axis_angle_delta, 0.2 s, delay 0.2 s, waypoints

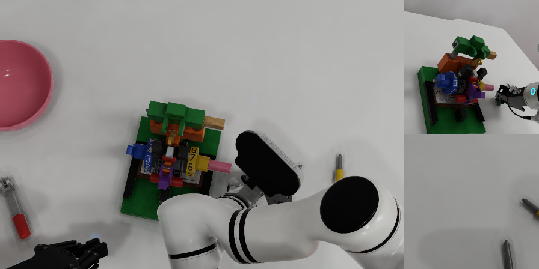R 329 -131 16, 36 -44 -82, -79 -62 -1, 11. L 233 133 172, 37 -77 -53, -48 -64 60, 12. Camera 102 9 1035, 30 -3 -95, -9 -100 0

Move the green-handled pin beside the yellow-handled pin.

right position: 0.2 -0.2 0.1; rotation: 0.30 0.69 0.66 0.7; gripper: 2.4
left position: 0.0 0.0 0.0; gripper: 1.0
